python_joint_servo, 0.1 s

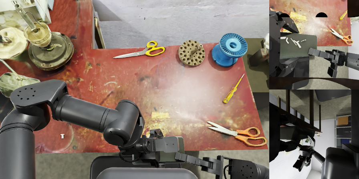R joints 31 -68 30 -100 84 -23 -58, 146 -160 29, 26 97 0, 1 0 100, 56. L joints -72 22 -98 -126 96 59 35, 169 -108 22, 1 -42 -91, -100 -1 0, 104. Camera 150 8 844, 33 0 -94, 0 -100 0
right.servo_j([0.541, -1.182, 0.521, -1.740, 1.462, -0.395, -1.016])
right.gripper.move(0.056)
left.servo_j([-1.264, 0.389, -1.717, -2.200, 1.674, 1.025, 0.617])
left.gripper.move(0.104)

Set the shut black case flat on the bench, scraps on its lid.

right.gripper.move(0.040)
left.servo_j([-1.264, 0.391, -1.717, -2.200, 1.667, 1.025, 0.608])
left.gripper.move(0.088)
